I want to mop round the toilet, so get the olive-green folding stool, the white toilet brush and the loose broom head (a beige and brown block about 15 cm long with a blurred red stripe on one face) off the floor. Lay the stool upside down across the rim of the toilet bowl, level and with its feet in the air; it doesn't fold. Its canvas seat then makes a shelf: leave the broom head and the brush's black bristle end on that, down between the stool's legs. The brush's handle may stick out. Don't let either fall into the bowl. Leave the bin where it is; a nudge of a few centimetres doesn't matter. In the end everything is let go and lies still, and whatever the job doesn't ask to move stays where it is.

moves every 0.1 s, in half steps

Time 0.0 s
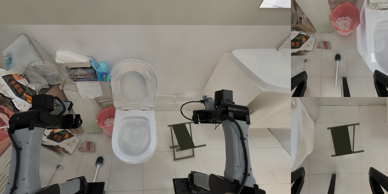C548 R581636336502588547600497502098 L400636323496588547600501506099

R495528506495486493500
R489556512490472490500
R485580517487460485500
R482580523489452481500
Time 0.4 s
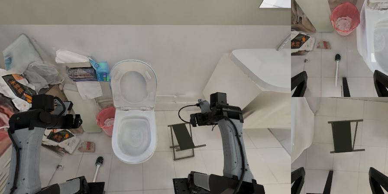C548 R579646336500592540599494513098 L400636323496588547600501506099

R483580529492448481500
R484580530492448481500
R491554526495460486500
R488554525495460486500
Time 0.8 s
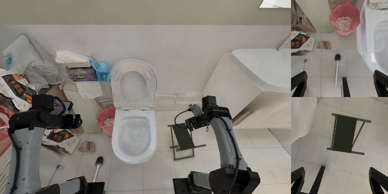C548 R577658339498594534593490535098 L400636323496588547600501506099

R485560525495456486500
R487552516495464489500
R487562516492462488500
R488566521494458487500
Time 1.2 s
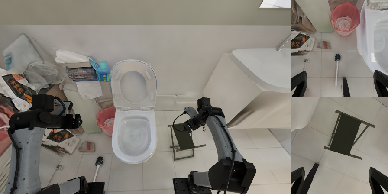C548 R575667342497595530585487551098 L400636323496588547600501506099

R487554516494464492500
R487564516492460491500
R485568517493458490500
R485556513494464492500
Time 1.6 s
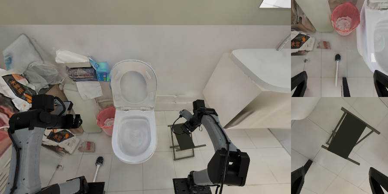C548 R573678344496597524574487565098 L400636323496588547600501506099

R484566511492460491500
R484568516492458491500
R486558512493464493500
R485568510490460492500
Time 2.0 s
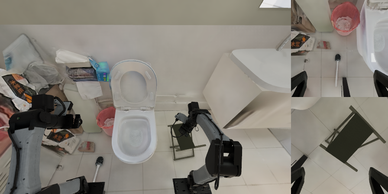C548 R571688346496598519562487578098 L400636323496588547600501506099

R485572510490458492500
R486562507491464494500
R486572505488460494500
R485574506488456494500
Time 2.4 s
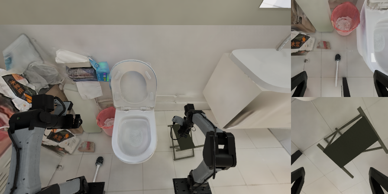C548 R569698348496599514547489587098 L400636323496588547600501506099

R486562505491462494500
R484572501488460494500
R484576501488458494500
R487568502489464495500
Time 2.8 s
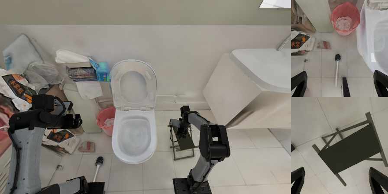C548 R567709350496599510531492595098 L400636323496588547600501506099

R487576499487462495500
R487578499485460493500
R487570499487462495500
R486576500485460493500
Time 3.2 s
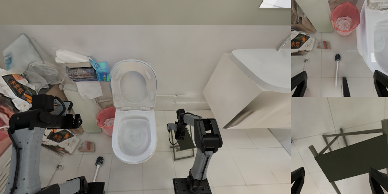C548 R566721349498600502515498599098 L400636323496588547600501506099

R486572507490460492500
R486570512490462492500
R487576506489464491500
R491580504488466489500
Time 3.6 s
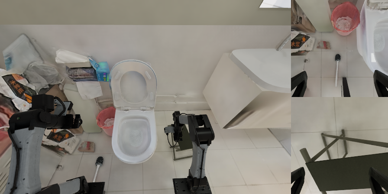C548 R564733351502600497498503600098 L400636323496588547600501506099

R491586504486466487500
R494562499489474491500
R495562496486478487500
R495566493487480485500
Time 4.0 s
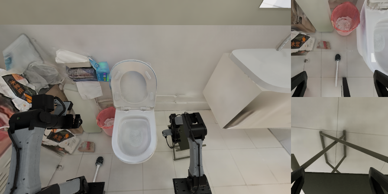C548 R563745352508600494487507599098 L400636323496588547600501506099

R494578495485482481500
R496568483484484484500
R502554479485490481500
R505542482487492482500
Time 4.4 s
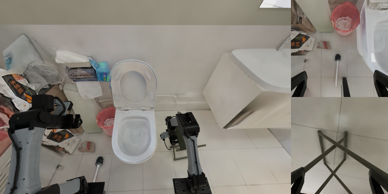C548 R561755352515598490482512598098 L400636323496588547600501506099

R503540483490494482500
R501538477489496484500
R505532475487498485500
R505526479488500486500
